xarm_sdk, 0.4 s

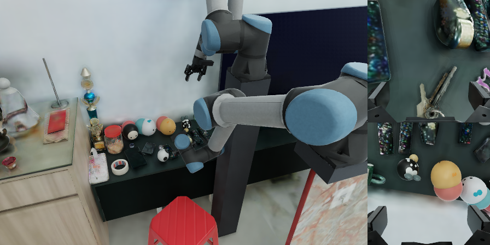R 106 -681 532, 26 -4 -96, 93 28 24, 84. L 233 -424 207, -24 -58 -78, -95 -2 31, 85. Camera 562 623 1212, -24 -77 -59, -96 29 0
right.set_servo_cartesian([106.4, -681.4, 532.2, 165.9, 6.4, 104.9])
right.set_gripper_position(845)
left.set_servo_cartesian([233.4, -423.6, 207.1, 158.3, -33.1, -76.6])
left.set_gripper_position(850)

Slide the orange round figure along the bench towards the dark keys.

right.set_servo_cartesian([228.5, -733.1, 416.0, 163.2, 11.4, 111.5])
right.set_gripper_position(847)
left.set_servo_cartesian([233.4, -423.7, 207.2, 158.4, -33.2, -76.6])
